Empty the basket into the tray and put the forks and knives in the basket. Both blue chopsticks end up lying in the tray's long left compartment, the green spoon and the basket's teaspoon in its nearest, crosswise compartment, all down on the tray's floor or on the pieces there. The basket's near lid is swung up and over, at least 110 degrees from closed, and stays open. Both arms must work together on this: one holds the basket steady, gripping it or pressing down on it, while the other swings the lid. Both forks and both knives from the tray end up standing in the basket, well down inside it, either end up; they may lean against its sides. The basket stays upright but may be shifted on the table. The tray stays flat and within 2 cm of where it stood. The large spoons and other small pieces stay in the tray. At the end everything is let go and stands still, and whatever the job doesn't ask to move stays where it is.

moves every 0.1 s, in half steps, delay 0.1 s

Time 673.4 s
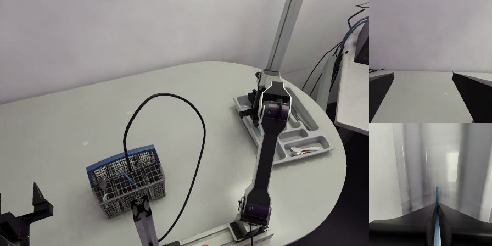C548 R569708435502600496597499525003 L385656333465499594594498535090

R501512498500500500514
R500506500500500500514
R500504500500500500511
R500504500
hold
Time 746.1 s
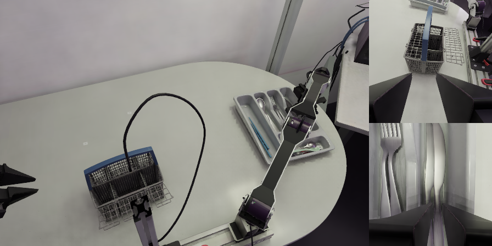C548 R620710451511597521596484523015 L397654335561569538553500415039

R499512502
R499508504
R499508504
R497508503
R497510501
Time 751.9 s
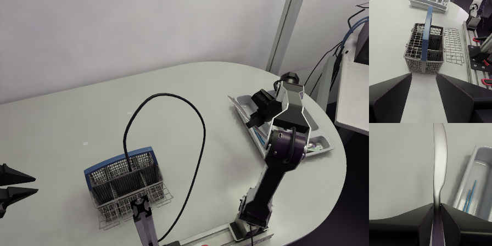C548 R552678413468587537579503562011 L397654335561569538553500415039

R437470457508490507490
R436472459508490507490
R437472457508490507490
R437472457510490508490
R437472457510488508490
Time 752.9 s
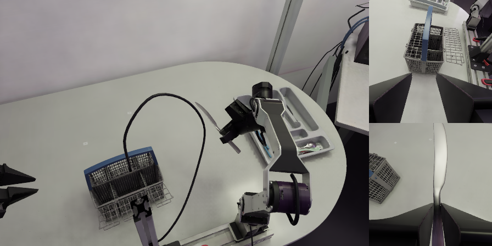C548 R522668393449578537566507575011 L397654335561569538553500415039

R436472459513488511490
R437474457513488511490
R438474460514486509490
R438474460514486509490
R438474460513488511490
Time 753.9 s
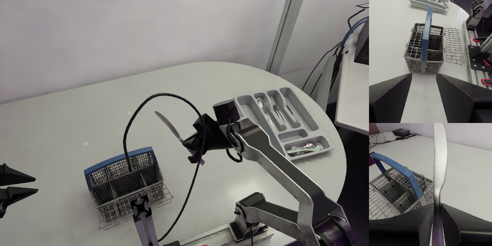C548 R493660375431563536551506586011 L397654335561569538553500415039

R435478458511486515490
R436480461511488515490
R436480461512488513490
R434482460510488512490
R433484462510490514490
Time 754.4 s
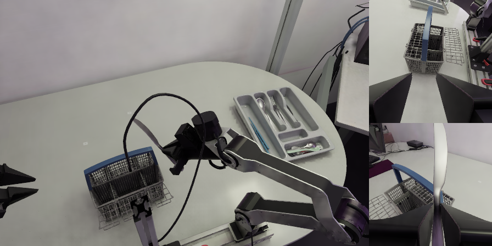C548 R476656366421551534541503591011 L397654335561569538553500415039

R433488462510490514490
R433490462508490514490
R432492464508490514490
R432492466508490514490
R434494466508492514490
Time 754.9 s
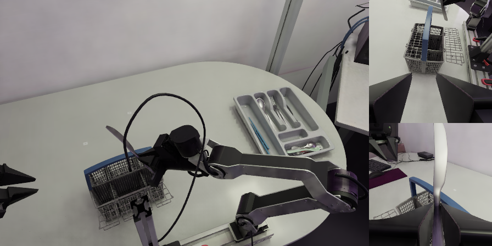C548 R459654357413540530533501594011 L397654335561569538553500415039

R433496468508494514490
R431496468508492514490
R430498469508492514490
R430496471510494514490
R429494473510494514490
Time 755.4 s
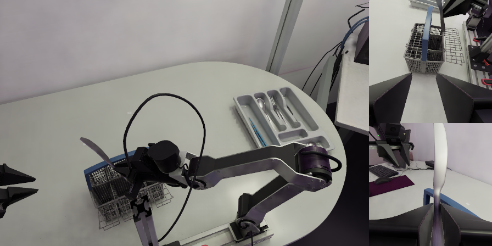C548 R443655350408529527528497596011 L397654335561569538553500415039

R453494482505496510490
R460494487505498510490
R460490487507498511490
R459492484507496511490
R471492491503498508490
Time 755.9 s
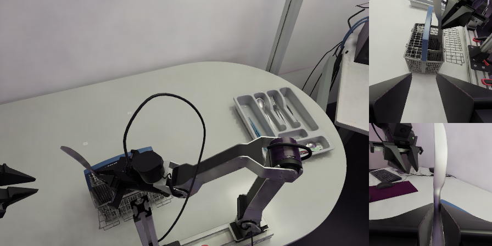C548 R433656346406523525524494597011 L397654335561569538553500415039

R476490495503500508490
R476486495503500510490
R479484494503500510490
R482488496503500508490
R482486496503500508490
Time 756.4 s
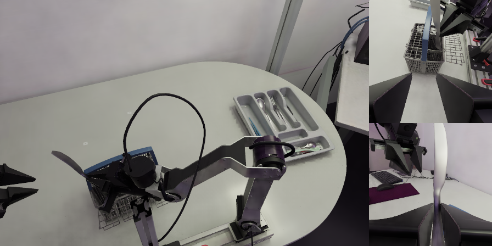C548 R428658344405520524523493597011 L397654335561569538553500415039

R482484496503500508490
R484484496502500507490
R488482498502500507490
R494482500502500507490
R496482499502500507490
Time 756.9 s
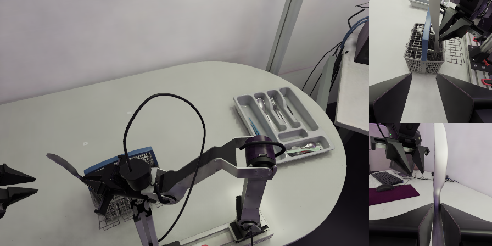C548 R425658343404518524523492597011 L397654335561569538553500415039

R498482499
R498482499
R500482500
R500482500
R500486500
R500488500
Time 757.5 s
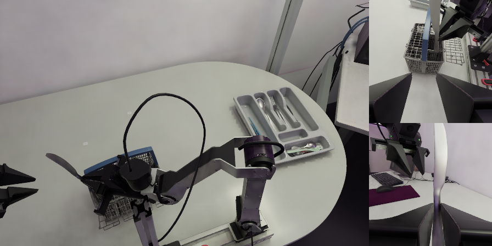C548 R425657343404517524523492597011 L397654335561569538553500415039

R500492500
R500494500
hold
hold
hold
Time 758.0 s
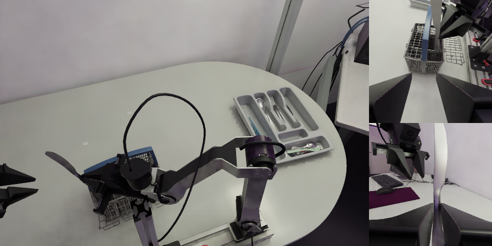C548 R425656343404515524523492597011 L397654335561569538553500415039

hold
R502522501
R504542500
R508566501
R511582500498502493490
R508560501498502493490
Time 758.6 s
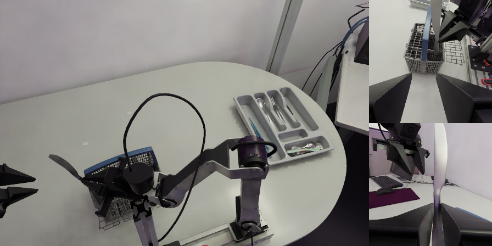C548 R425663343404513524524492597011 L397654335561569538553500415039

R506552500
R506544500
R506548500
R506544500
R506534500
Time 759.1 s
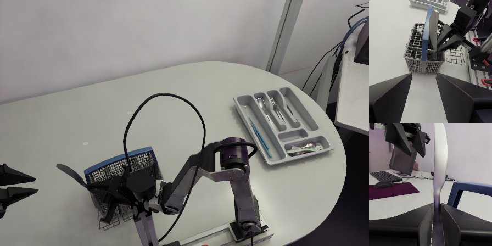C548 R426672343404515525524492597011 L397654335561569538553500415039

R506528500
R506526500
R506526502
R504526501
R504526500
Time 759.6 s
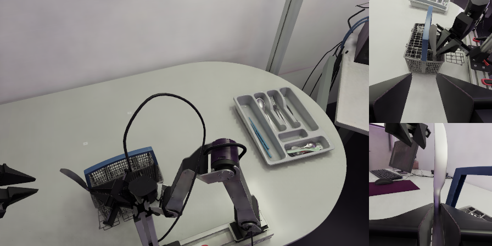C548 R427676343404514525524492597011 L397654335561569538553500415039

R504520500
R504514501499500497514
R504508501499500497512
R504506501499500497510
R504508501
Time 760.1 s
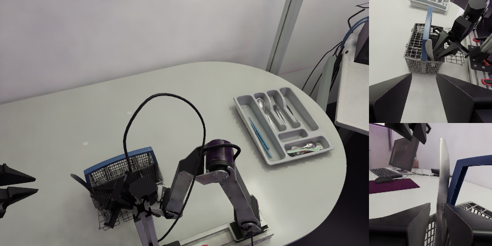C548 R427677343404515525524492597022 L397654335561569538553500415039

R503508499
R504508501
R502506501
hold
hold
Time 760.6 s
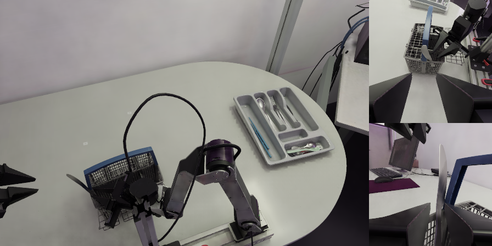C548 R427678343404515525524492597022 L397654335561569538553500415039

hold
R523494496
R547484490
R566478495493506497500
R571478503488512493500
R573480515488512491500
R573480523489510494500
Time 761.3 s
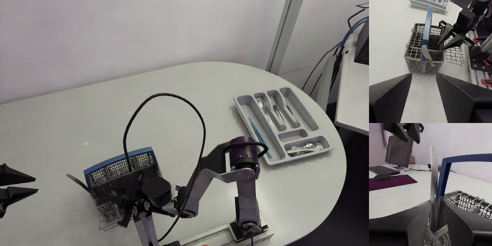C548 R439676344407522528528496596022 L397654335561569538553500415039

R572484531489512496500
R570486535489512496500
R569488537491510496500
R568488536493510497500
R569490539493510497500
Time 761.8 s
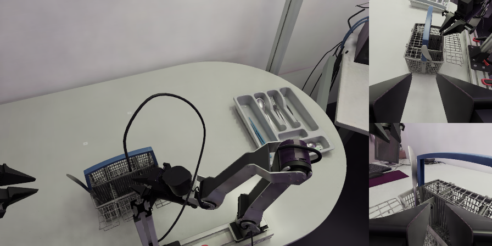C548 R458675353412532536538503592022 L397654335561569538553500415039

R567490538493510497500
R565488542492512499500
R565488542494510500500
R565490542494510500500
R567492543494512498500
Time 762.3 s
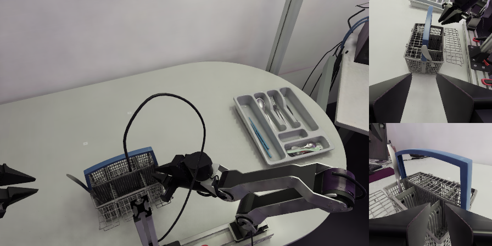C548 R474675362416539539545509589022 L397654335561569538553500415039

R567492544496512499500
R564490546496510499500
R566494546494512498505
R566494546494512498505
R565492548496512499500
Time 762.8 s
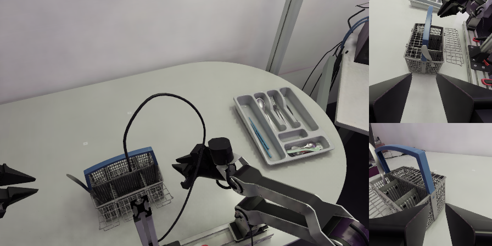C548 R490677371421545541552513585026 L397654335561569538553500415039

R564494550497512497500
R565496548495512496500
R565498548493512497500
R567500549491512496500
R567504549491512496500
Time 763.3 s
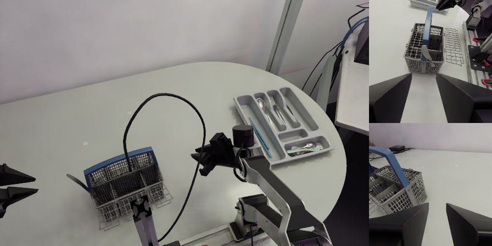C548 R505677381426550545558514580026 L397654335561569538553500415039

R568504547491512496500
R566504546491512496500
R566504546491510496500
R566504546491510496500
R566506546491510496500
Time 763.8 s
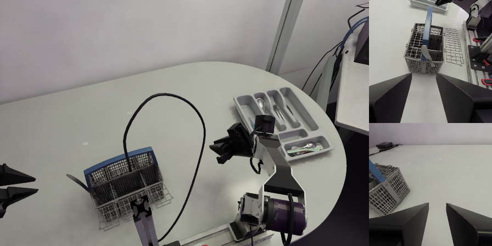C548 R521679391432556547565518574026 L397654335561569538553500415039

R566506546491510496500
R566506546491510496500
R566506546493510497500
R568508547493508497500
R568510545493508497500
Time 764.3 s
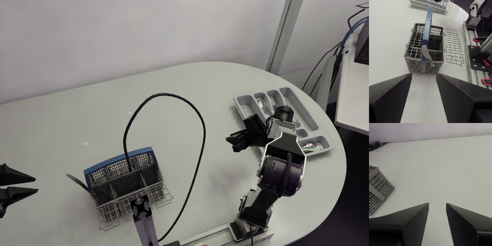C548 R536681401437561548571521567026 L397654335561569538553500415039

R568510545491510495500
R568510545491510495500
R568510545493508495500
R569512543493508495500
R569512543491510495500
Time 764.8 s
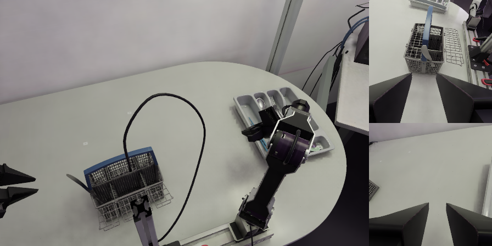C548 R550683409442566548576523561026 L397654335561569538553500415039

R569512543491508495500
R571512544493508495500
R571514544493508495500
R571514544494510493500
R572514542494508493500
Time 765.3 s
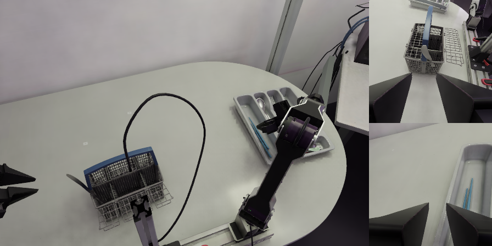C548 R568687419448572547582525552026 L397654335561569538553500415039

R570514541493508495500
R572516542491510495500
R572516542491510495500
R572514540493510495500
R572514540494510493500
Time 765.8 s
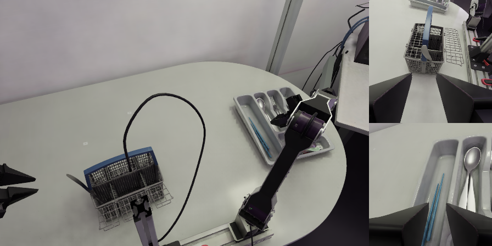C548 R584691428455577545586525544026 L397654335561569538553500415039

R572516540494510493500
R571516540494510493500
R572516540494510493500
R573516538494510493500
R573514538496510494500
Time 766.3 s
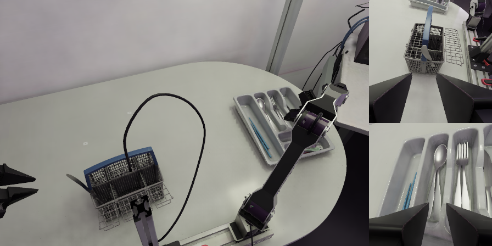C548 R600694436462582543591524535026 L397654335561569538553500415039

R548510527497506497500
R541508522497506497500
R541508522498506495500
R542508524498506495500
R532506516499504497500
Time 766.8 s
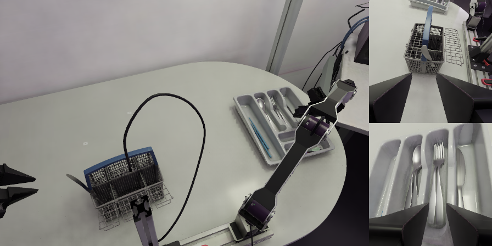C548 R610697441466584543593523529026 L397654335561569538553500415039

R527504514500504496500
R525504514
R521502512499504497500
R520504510
R518502509499502497500
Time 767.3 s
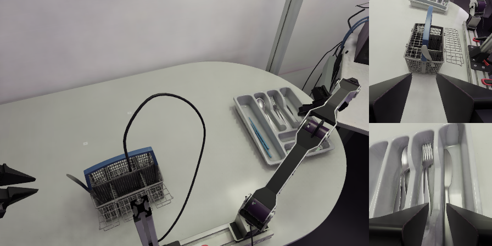C548 R616698444468585542594522526026 L397654335561569538553500415039

R518502509500502496500
R518502509
R514502508501502498500
R511502504
R506500502
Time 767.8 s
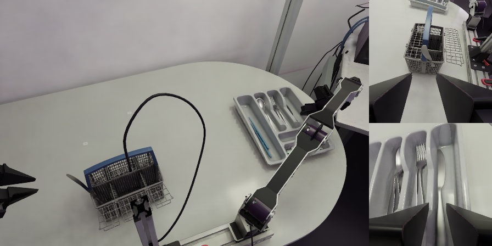C548 R619699445470585542595521524026 L397654335561569538553500415039

hold
hold
hold
hold
hold
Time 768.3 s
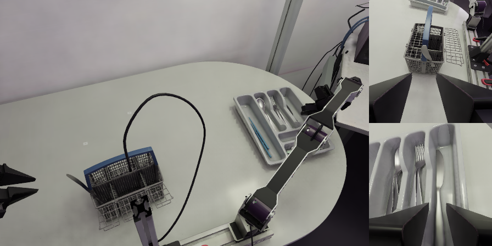C548 R619698445470585543595521524026 L397654335561569538553500415039

hold
R499506504499500497491
R497510507499500497491
R498512512499500497494
R495512513
R495514513500498496500
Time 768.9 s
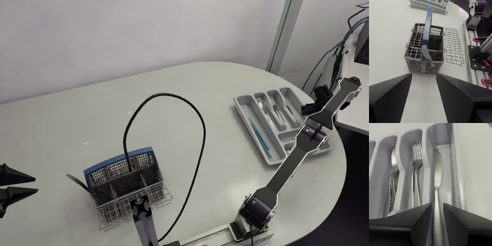C548 R619700446472586542595520523018 L397654335561569538553500415039

R496512511
R495512513
R496510511
R496514509501500498500
R496512509
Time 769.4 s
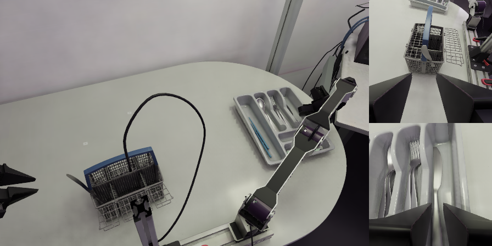C548 R619703448473587541596518523018 L397654335561569538553500415039

R493514508499498497500
R493512508
R495510509
R495512507
R496516505
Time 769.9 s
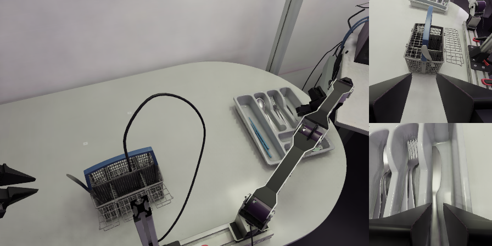C548 R618705449474587541596517524018 L397654335561569538553500415039

R494518504
R494516504
R492516503
R494512504
R496508505
